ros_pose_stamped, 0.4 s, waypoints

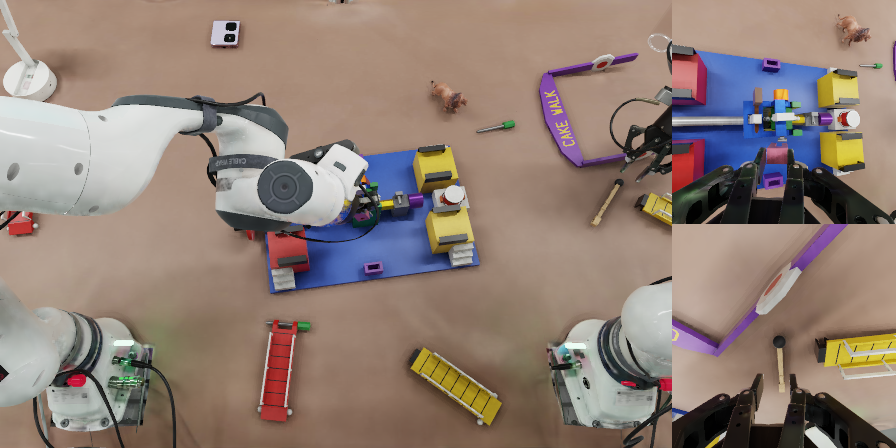R 393 -653 78, -40 30 -87, -60 -80 0, 32. L 258 -16 176, 28 -29 -91, 10 -94 33, 25. Camera -94 15 1027, 35 1 -94, 1 -100 -1
right_pose: {position: {x: 0.3926, y: -0.6526, z: 0.0781}, orientation: {x: -0.917, y: 0.304, z: 0.247, w: 0.079}}
right_gripper: {position: 0.0323}
left_pose: {position: {x: 0.2581, y: -0.0162, z: 0.1756}, orientation: {x: 0.975, y: 0.074, z: 0.132, w: 0.161}}
left_gripper: {position: 0.0249}

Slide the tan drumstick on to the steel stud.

right_pose: {position: {x: 0.3923, y: -0.6525, z: 0.0790}, orientation: {x: -0.917, y: 0.304, z: 0.246, w: 0.079}}
left_pose: {position: {x: 0.2656, y: -0.0169, z: 0.1803}, orientation: {x: 0.972, y: 0.090, z: 0.135, w: 0.169}}
left_gripper: {position: 0.0001}
